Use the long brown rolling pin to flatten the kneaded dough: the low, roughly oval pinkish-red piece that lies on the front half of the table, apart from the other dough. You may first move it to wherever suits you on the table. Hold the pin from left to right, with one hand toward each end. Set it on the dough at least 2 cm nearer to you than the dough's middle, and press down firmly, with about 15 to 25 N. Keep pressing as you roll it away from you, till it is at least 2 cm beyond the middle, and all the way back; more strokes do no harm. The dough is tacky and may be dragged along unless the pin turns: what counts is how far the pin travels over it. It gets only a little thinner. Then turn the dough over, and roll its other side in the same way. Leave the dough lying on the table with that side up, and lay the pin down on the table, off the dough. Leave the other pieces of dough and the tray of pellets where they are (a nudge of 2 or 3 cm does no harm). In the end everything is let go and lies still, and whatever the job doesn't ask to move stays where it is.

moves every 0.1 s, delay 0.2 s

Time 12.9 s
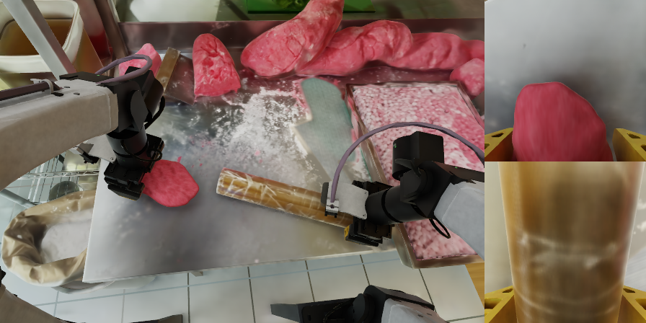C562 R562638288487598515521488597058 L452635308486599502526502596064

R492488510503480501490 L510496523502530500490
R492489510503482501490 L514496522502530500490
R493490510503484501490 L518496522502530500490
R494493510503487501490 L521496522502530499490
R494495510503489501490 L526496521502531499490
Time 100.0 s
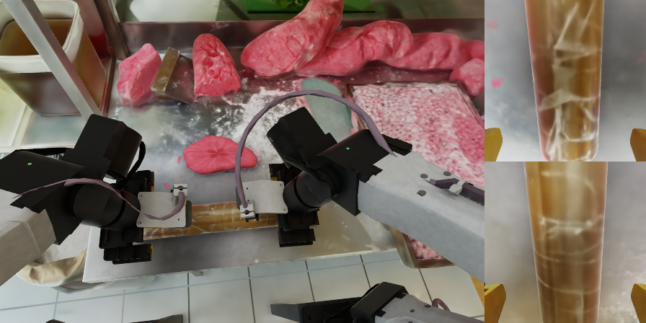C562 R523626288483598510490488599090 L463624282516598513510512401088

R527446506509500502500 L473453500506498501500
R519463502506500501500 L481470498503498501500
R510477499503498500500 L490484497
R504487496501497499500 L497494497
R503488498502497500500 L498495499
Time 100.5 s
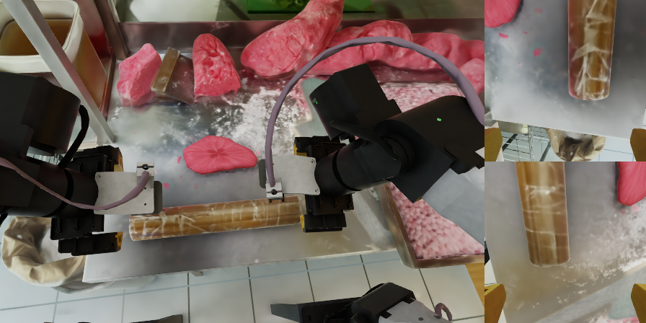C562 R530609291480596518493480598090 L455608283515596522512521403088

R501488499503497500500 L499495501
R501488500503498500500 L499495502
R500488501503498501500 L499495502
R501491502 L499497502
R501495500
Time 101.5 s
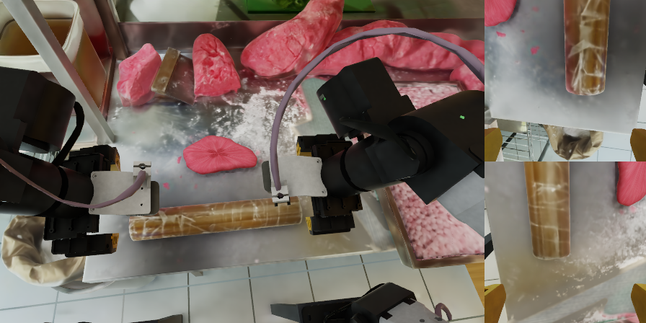C562 R531606290480596519490479597090 L455606283515597520511519402088

hold
hold
hold
hold
hold
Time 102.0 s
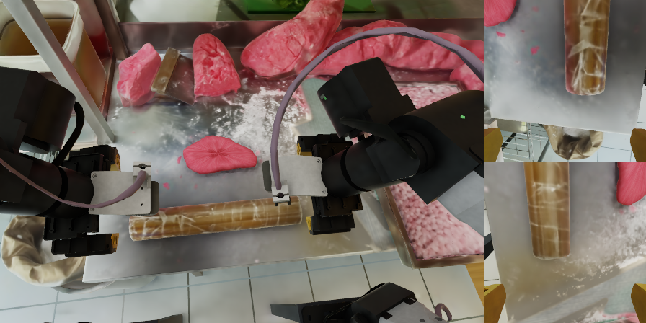C562 R531606290480596519490479597090 L455606283515597520511519402088

hold
hold
hold
hold
hold
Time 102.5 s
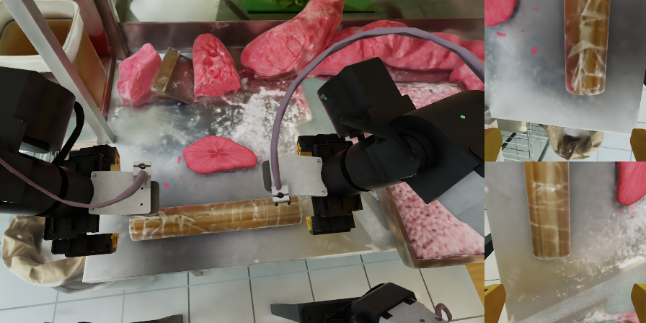C562 R531606290480596519490479597090 L455606283515597520511519402088

done
